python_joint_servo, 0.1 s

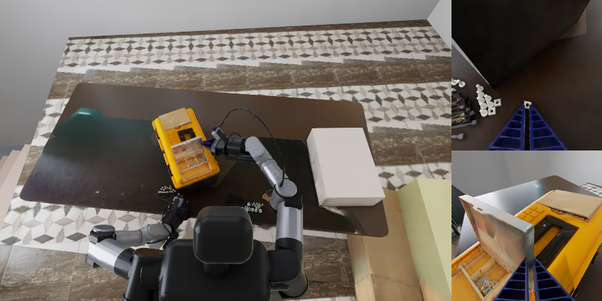R joints -83 -28 63 -37 33 -44 17, 603 88 283, 33 89 -30, 92 -38 -11, 8. L joints -35 63 -84 -107 -40 42 -21, 390 189 13, 78 -29 -55, -35 -93 -1, 8. Camera -93 -38 1390, 51 1 -86, 0 -100 -1
right.servo_j([-1.456, -0.486, 1.103, -0.640, 0.580, -0.765, 0.298])
right.gripper.move(0.008)
left.servo_j([-0.607, 1.094, -1.463, -1.873, -0.694, 0.740, -0.358])
left.gripper.move(0.008)

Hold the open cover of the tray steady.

right.gripper.move(0.003)
left.servo_j([-0.606, 1.086, -1.457, -1.858, -0.704, 0.733, -0.370])
left.gripper.move(0.003)
